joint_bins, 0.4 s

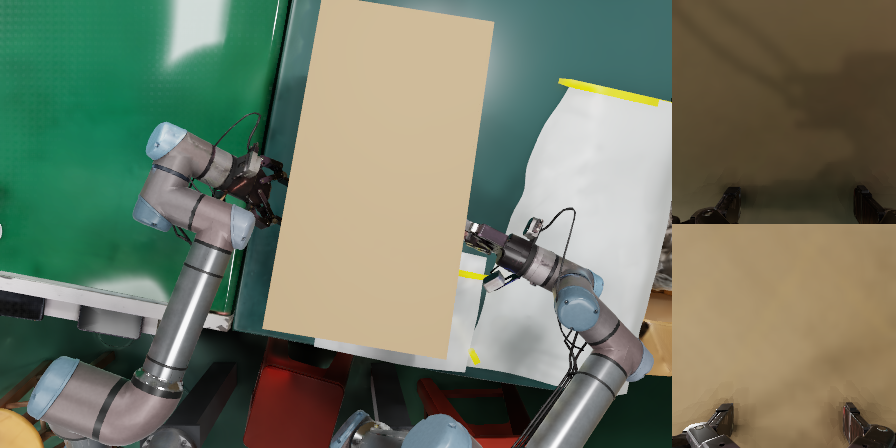R joints 44 -63 86 -44 -20 121, 626 -398 266, 44 89 -12, -21 -3 -98, 88. L joints 69 -46 54 -86 -146 -108, 670 -47 252, -40 -73 -55, -88 15 45, 88. Camera 689 -168 1508, -5 2 -100, 0 -100 -2

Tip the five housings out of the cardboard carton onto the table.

128 127 125 128 126 141 255 128 133 115 148 126 132 255
